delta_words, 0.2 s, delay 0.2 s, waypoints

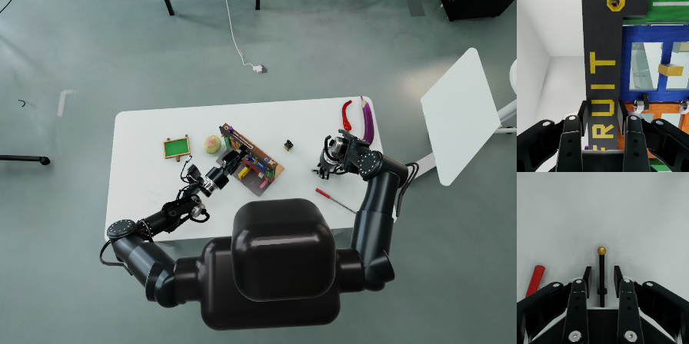R 250 1187 405, -10 99 1, 14 0 99, 31. L -61 1000 413, 66 0 76, 0 100 1, 37. Camera 1214, -1 95 31, 100 1 0

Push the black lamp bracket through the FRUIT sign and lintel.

R left 1 down 11 away 1 ccw 1 close 1 L left 1 tipnear 1 close 37
